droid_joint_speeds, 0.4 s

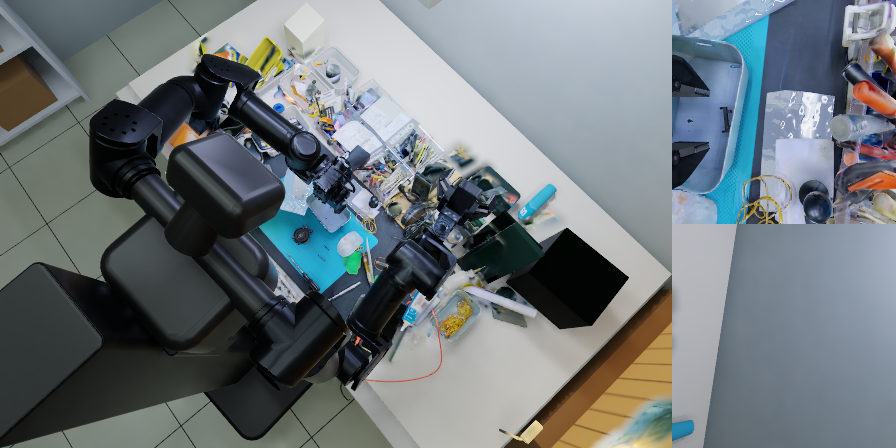R joints 0 -10 -1 -118 -9 42 4, 563 -240 242, 95 12 -28, 13 -99 1, 107. L joints -57 28 -95 -100 143 10 76, 320 15 65, 0 0 -100, 4 -100 0, 36. Camera 32 -283 1234, 21 20 -96, 70 -72 0

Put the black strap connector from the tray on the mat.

[0.00, 0.00, 0.00, 0.00, 0.00, 0.00, 0.00, 0.00, 0.04, -0.06, -0.06, 0.15, -0.06, 0.03, -0.12, 0.66]
